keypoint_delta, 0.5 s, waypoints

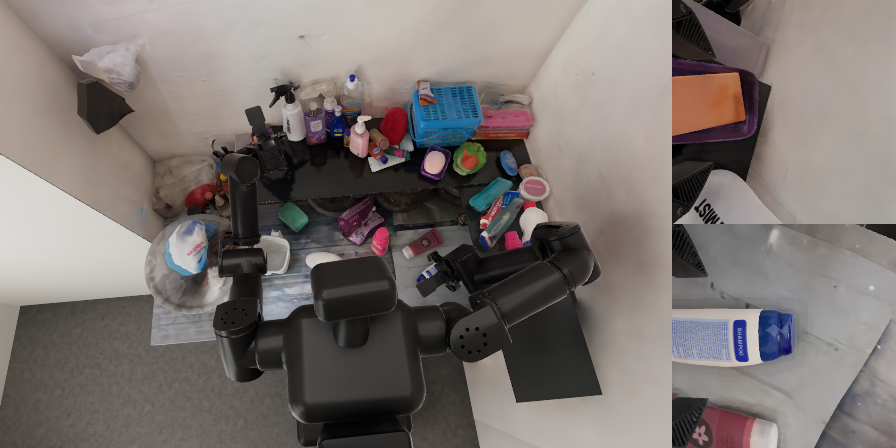R 354 1324 287, 4 98 18, -53 -14 84, 99. L -254 1078 689, -21 74 64, 94 -3 35, 89. Camera 1391, -2 94 34, 100 2 0

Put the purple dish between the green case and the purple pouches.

R500500500497499504502500496 L495520499459503483535498511
